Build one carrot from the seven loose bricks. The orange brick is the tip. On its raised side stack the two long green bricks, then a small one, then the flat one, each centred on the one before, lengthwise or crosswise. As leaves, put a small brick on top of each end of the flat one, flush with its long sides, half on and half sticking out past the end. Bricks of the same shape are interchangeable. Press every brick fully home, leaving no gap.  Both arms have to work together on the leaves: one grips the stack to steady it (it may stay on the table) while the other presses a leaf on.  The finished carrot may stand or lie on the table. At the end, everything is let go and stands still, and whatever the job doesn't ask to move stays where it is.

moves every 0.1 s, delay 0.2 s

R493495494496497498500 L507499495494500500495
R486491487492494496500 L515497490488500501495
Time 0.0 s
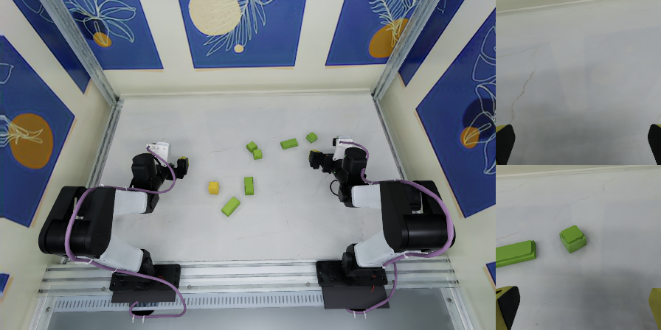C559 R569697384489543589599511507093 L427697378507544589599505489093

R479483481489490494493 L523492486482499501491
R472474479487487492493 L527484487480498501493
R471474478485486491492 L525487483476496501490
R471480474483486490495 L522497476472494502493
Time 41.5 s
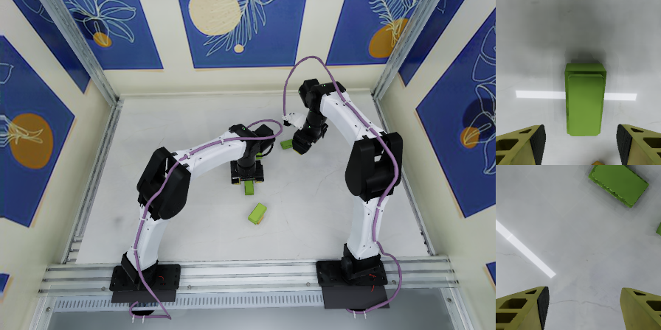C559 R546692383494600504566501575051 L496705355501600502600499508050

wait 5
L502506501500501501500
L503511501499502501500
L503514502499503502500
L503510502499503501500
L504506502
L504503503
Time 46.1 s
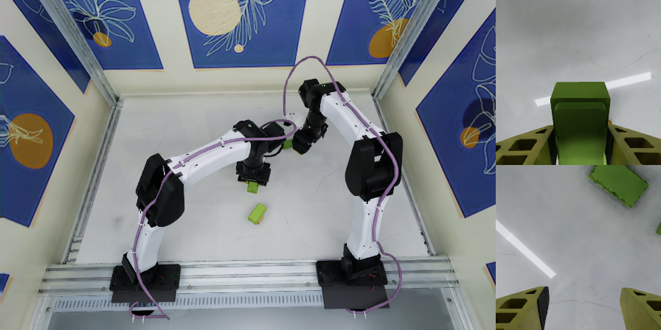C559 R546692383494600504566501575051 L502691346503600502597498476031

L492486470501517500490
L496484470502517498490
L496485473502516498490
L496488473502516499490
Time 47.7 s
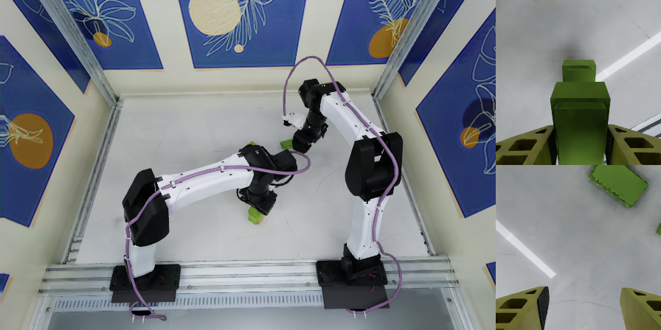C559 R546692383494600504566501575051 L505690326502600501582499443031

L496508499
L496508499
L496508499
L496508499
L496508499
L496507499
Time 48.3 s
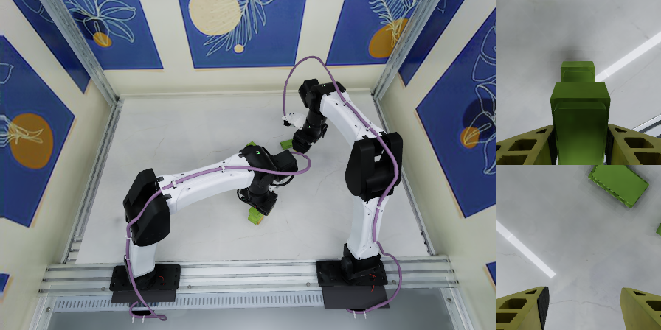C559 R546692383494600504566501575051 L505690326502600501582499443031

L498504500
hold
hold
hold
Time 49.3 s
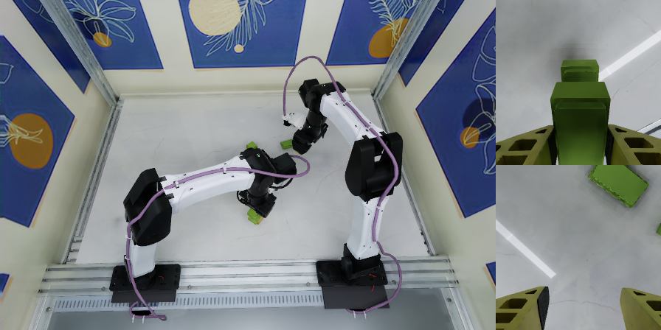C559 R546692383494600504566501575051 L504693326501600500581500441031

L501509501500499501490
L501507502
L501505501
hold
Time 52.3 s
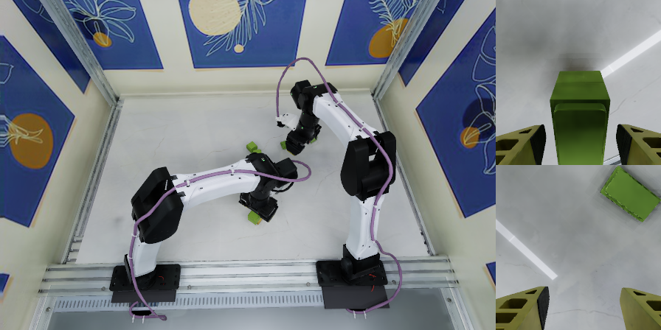C559 R541693383493600504565502576051 L505699326498600499581501441049

R457502523508508506500 L499493500
R455502523508508507500 L499493500
R458501523508508507500 L500493500
R457502522508509507500 L500487500501500498500
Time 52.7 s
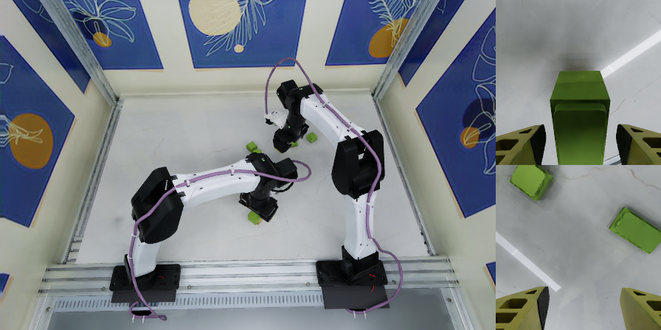C559 R529694387490599509569500573051 L505699326498600499581501441049

R456501523508509507500 L501481501502500497500
R458501523508509507500 L501477501502500496500
R458504523508508506500 L502469501504500493500
R459508523507509506500 L502461502505500491500
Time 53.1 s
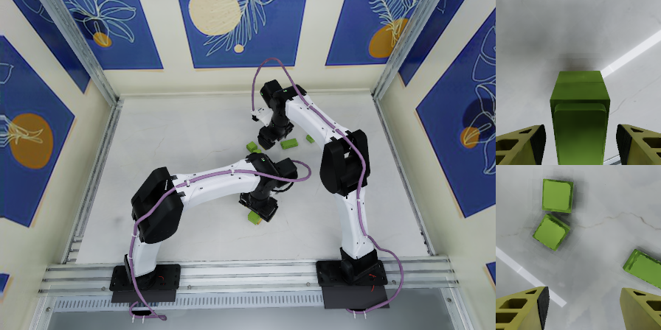C559 R518696391486598514572500569051 L505699326498600499581501441049

R462508523507509505500 L503457502506500490500
R472519519505507503500 L496458497509500489505
R482528514502506500500 L489462493511500489505
R492522512502504500500 L478471486516500487512
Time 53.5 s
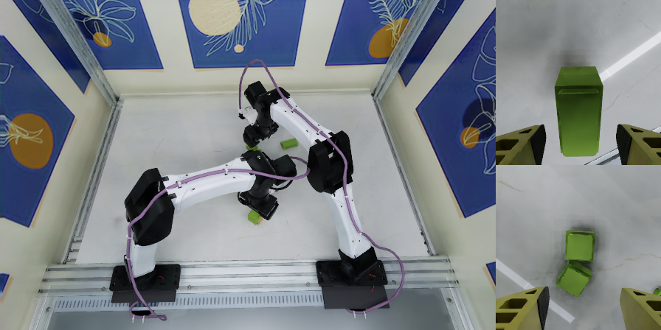C559 R504699396482597519576501565051 L505694326502600502581499441050

R496512512503504500500 L475478485520499484509
R497500512505503501500 L476484487523498481513
R497496512506503501500 L481484491525497478509
R497496511506502501500 L486484495526496476513
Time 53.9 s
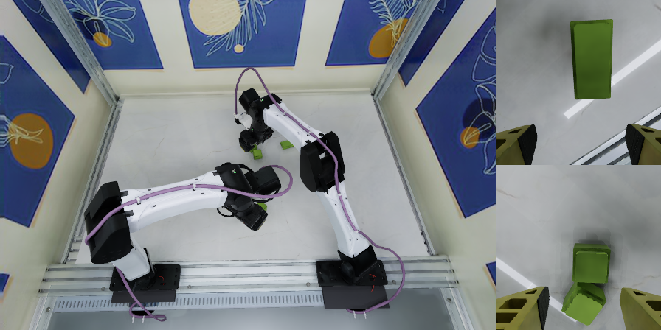C559 R501707396483597516577503564051 L495689318509599513579501438064

R498496511505502501500 L487483495526495475509
R498496510505502500500 L487482496526495475513
R499496509505502500500 L487481496525494475509
R499496509505502500500 L494481502519494479500
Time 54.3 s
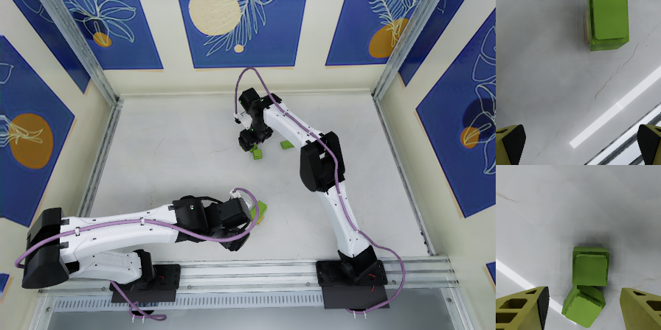C559 R501707396483597517577503563051 L484690311524591533577503437080

R499496509505502500500 L496481504517493481507
R499497509505502500500 L497483504515493483507
R499497509505502500500 L494486500514494484500
R499497508504502500500 L493485501512494484500
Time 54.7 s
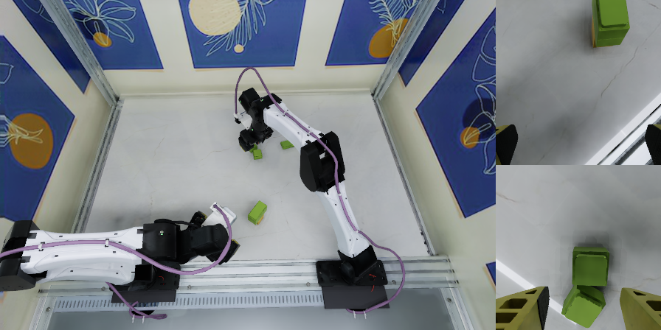C559 R501706397483597517577503563051 L478689307535580549577504437091

R499497506503502500500 L497485505509493486500
R499497506503502500500 L499487506508493486500
R499497506503501500500 L499490505508494487500
R499497506503501500500 L499492503508495487500
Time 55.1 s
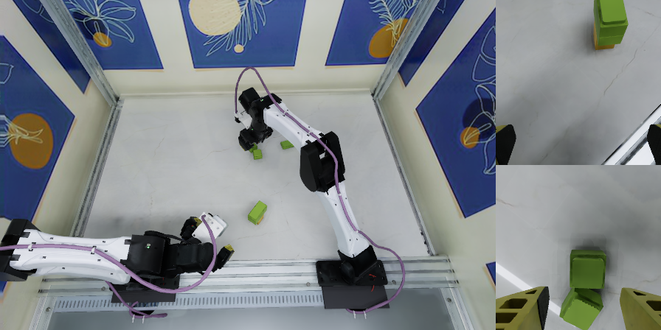C559 R501706397483597518578502563051 L475688305540573556577505437092

R499497506503501500500 L499492503507495487500
R499497506503501500500 L500491503507495486500
R499497506503501500500 L501490504506495487500
R499497506503501500500 L503488504504495488500
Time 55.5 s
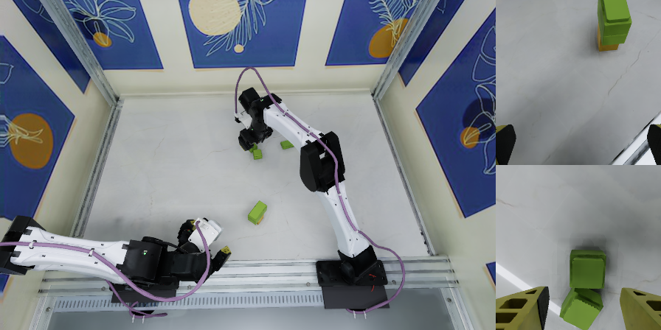C559 R501706397483597518578502563051 L473690304543567561578507438092

R499497506503501500500 L505487506502495490500
R498498505 L505488505501496490500
R498499503 L505488504501496491500
R498499502 L505489504501496491500
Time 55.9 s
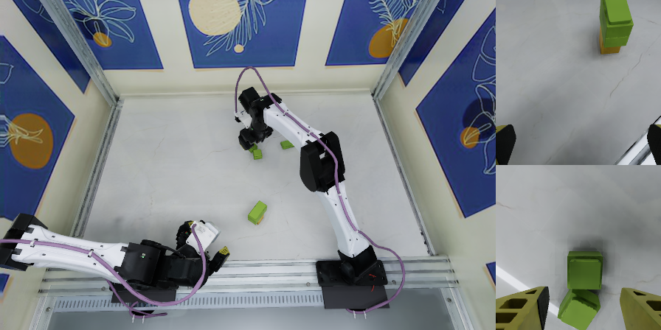C559 R501706398483597520578501562051 L473690304544564563579506439092

R498499501 L504489504501496492500
L504489504501497492500
L505489504501497492500
L505489504501497492500
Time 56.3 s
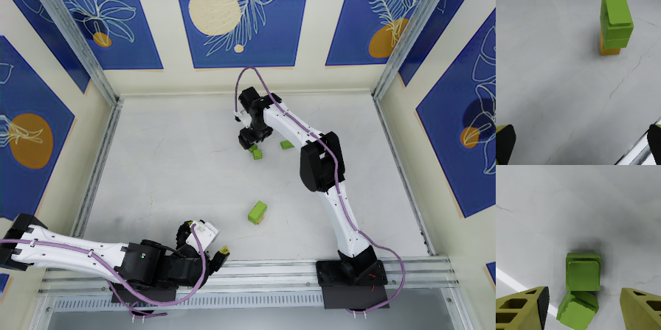C559 R501706399484596521578500562051 L473690304544563564579506439092

R498499501 L505489504501497492500
L505489504501497492500
L505489504501497492500
L504491503501497493500
L502493502501498495500
L501496502500499497500
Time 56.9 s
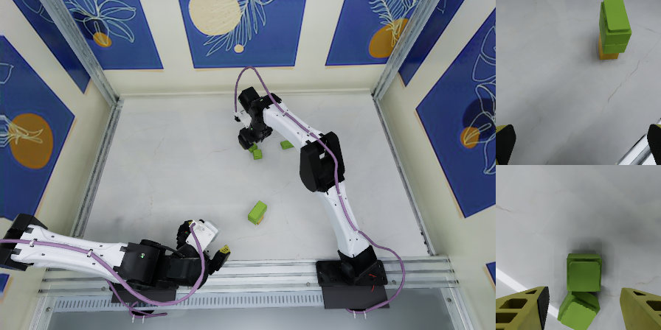C559 R501706399484596521578500562051 L473688305546561564580504440092

L501498501
hold
hold
hold
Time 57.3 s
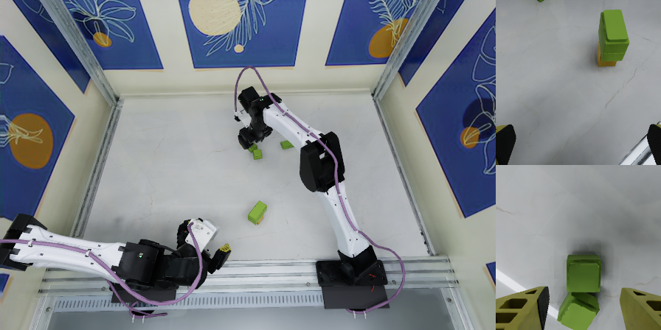C559 R501705399483596521578500562051 L474687305547559565581501441092

hold
R500507501
R499512502498500499500
R499516502
R500516500497500499500
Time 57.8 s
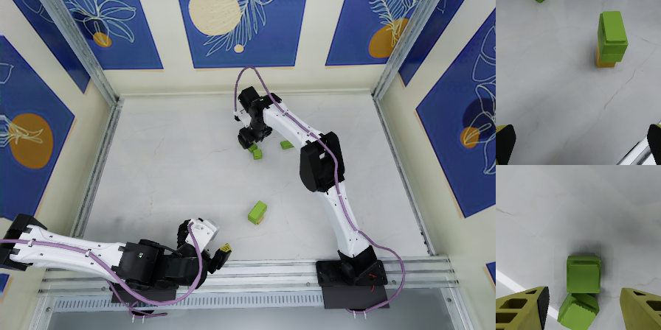C559 R500705399483596522578500562051 L474687305547559565581501441092

R503515496496500498500
R502512497497500499500
R502513497497501499500
R502515497497500499500
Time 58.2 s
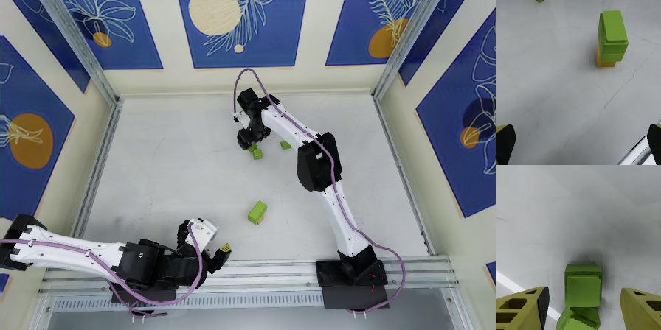C559 R500709400483596521578500562051 L474687305547559565581501441092

R502516497497500499500
R502515497497500499500
R502513497497500499500
R503511496497500499500
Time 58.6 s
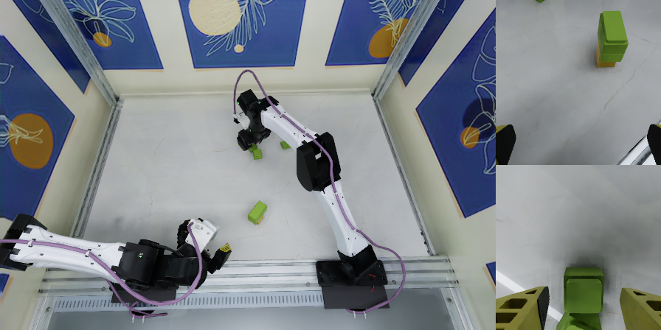C559 R500711400484597521579500562051 L474687305547559565581501441092

R503509496
R502508496
R503508496
R503508496
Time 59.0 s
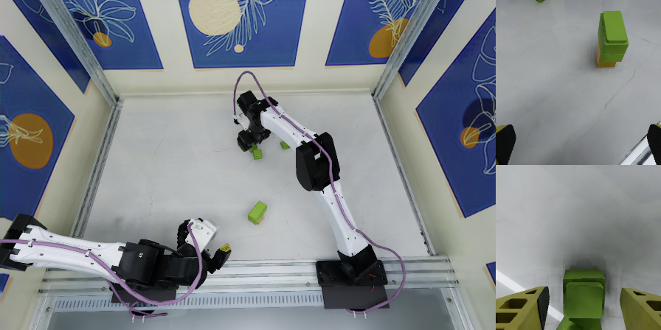C559 R500712400484597520579500562051 L474687305547559565581501441092

R503508496
R503508496
R503508496
R503508496
R503508496
R503508496
R503508496
R503508496
R503507496
R503505496
R503504496
R503505496
R503505496
R503505496
R503505496
R503505496
R502503497
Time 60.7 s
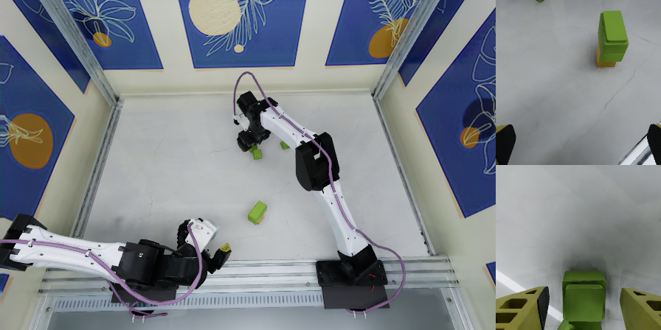C559 R500713400484597520579500562051 L474687305547559565581501441092

R501501499
hold
hold
R501500500500500499467
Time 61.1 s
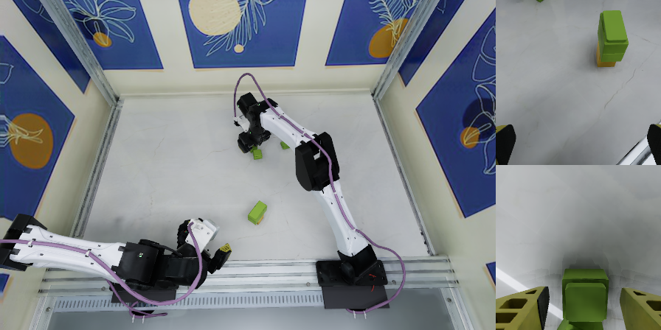C559 R500714399485597519579500562051 L474687305547559565581501441092

R501500500500500500467
R501500500500500500483
R501500500500500500487
R501500500500500500487
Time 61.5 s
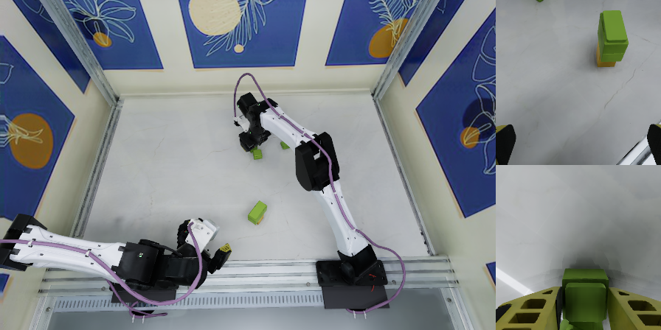C559 R500714399485597519579500562031 L474687305547559565581501441092

R501500500500500500487
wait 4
R501482500
R501465500
R501442496501498500490
R502428491501497500490
R507444473499495499490
R510467456496494497490
